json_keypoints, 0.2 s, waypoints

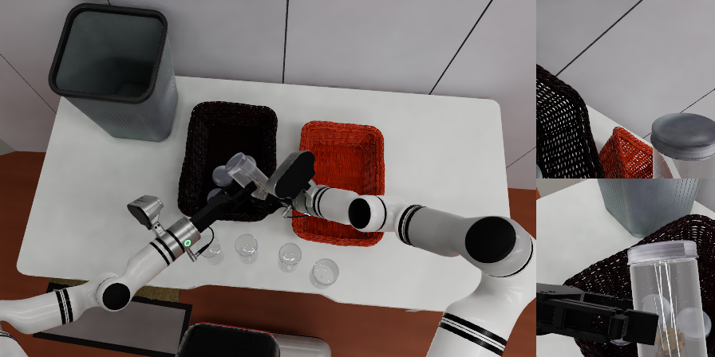R 409 -7 170, 30 58 -76, 86 -51 -5, 52. L 403 41 195, 76 -62 -21, -24 -56 79, 60. Camera 111 -47 1110, 33 4 -94, 11 -99 0
{"right": {"points": [373.6, -76.4, 261.2, 378.5, 11.1, 171.6, 440.1, -25.2, 168.2]}, "left": {"points": [312.0, 114.7, 220.4, 393.4, 18.0, 227.0, 412.7, 63.4, 163.6]}}

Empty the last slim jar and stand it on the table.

{"right": {"points": [373.7, -76.4, 261.0, 386.3, 6.6, 171.1, 432.6, -20.7, 168.5]}, "left": {"points": [332.9, 97.7, 216.4, 414.0, 0.5, 224.4, 434.0, 46.5, 159.5]}}
